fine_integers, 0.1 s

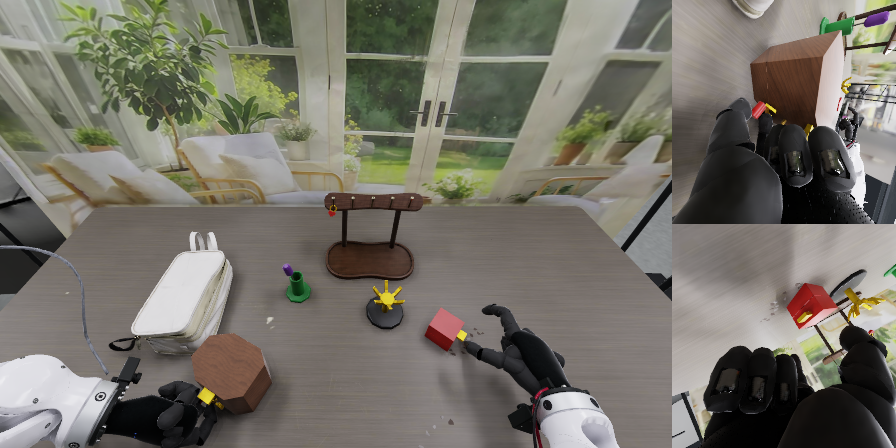R 430 -284 72, 54 67 -50, -78 63 0, 72, tips -45 -107 209, -31 -196 207, -10 -118 108, 4 -115 107, 15 -113 96. L 322 236 20, 49 -12 -87, -25 -97 -1, 20, tips -13 141 197, -2 156 182, -8 128 111, 4 125 96, 20 119 86. Camera 167 -8 616, 73 1 -68, 2 -100 0
43040,-28391,7221,-9219,19379,5346,7195,-4520,-10748,20924,-3138,-19607,20673,-970,-11772,10818,419,-11550,10654,1505,-11279,9633,32152,23647,2000,29568,-3751,7924,2022,-1332,14135,19703,-175,15594,18192,-802,12830,11091,437,12490,9644,2025,11867,8622

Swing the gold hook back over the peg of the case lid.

43022,-28378,7219,-9219,19373,5345,7483,-4508,-10753,20925,-3119,-19587,20675,-971,-11773,10817,418,-11550,10653,1506,-11278,9635,31800,22988,2817,29507,-3751,7913,2049,-1397,14068,19731,-145,15511,18134,-802,12830,11091,436,12490,9643,2025,11867,8621
